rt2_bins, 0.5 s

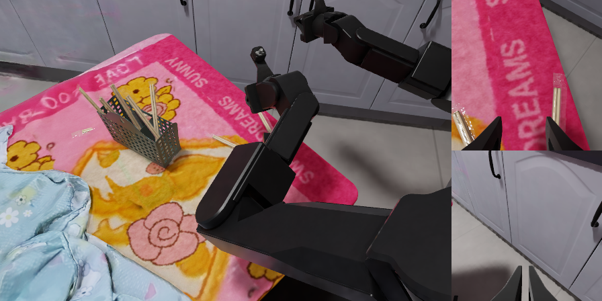R 526 -397 153, 89 -27 -36, -28 -96 0, 5. L 452 -108 111, 60 -22 -77, -40 -92 -5, 34. Camera 114 388 739, 38 -43 -82, -75 -66 0

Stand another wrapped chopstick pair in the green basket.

0 128 128 128 128 128 128 242 121 102 93 141 181 114 166
